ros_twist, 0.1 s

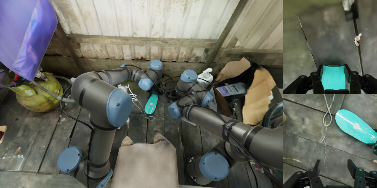R 369 -179 92, -7 18 -98, 95 30 -1, 67. L 488 -76 26, -9 -6 -99, -28 -96 8, 54. Camera -81 -9 983, 52 3 -86, 5 -100 -1

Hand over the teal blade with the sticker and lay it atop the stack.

right_twist: {linear: {x: 0.013, y: -0.011, z: -0.002}, angular: {x: -0.04, y: -0.02, z: 0.12}}
right_gripper: {position: 0.067}
left_twist: {linear: {x: 0.000, y: 0.000, z: 0.000}, angular: {x: 0.00, y: 0.00, z: 0.00}}
left_gripper: {position: 0.044}
